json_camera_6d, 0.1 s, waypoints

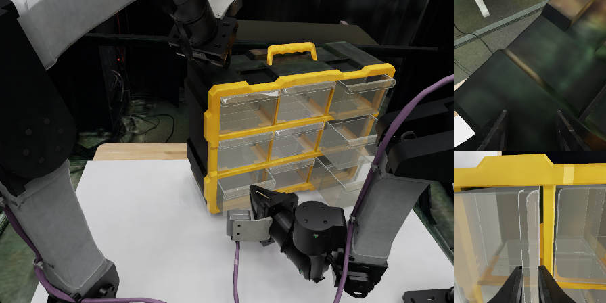R 56 84 641, -46 -51 73, 4 -83 -56, 11. L -20 -168 587, 24 26 94, 90 31 -32, 36. Camera 554, 5 -79 -61
{"right": {"position": [0.056, 0.084, 0.641], "rotation": [-0.889, 0.229, -0.396, 0.035, -0.829, -0.558], "gripper": 0.011}, "left": {"position": [-0.020, -0.168, 0.587], "rotation": [0.368, -0.916, 0.159, 0.898, 0.306, -0.317], "gripper": 0.036}}

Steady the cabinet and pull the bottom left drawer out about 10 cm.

{"right": {"position": [0.071, 0.102, 0.620], "rotation": [-0.897, 0.199, -0.394, 0.055, -0.835, -0.548], "gripper": 0.007}, "left": {"position": [-0.026, -0.149, 0.589], "rotation": [0.398, -0.886, 0.239, 0.893, 0.316, -0.319], "gripper": 0.036}}
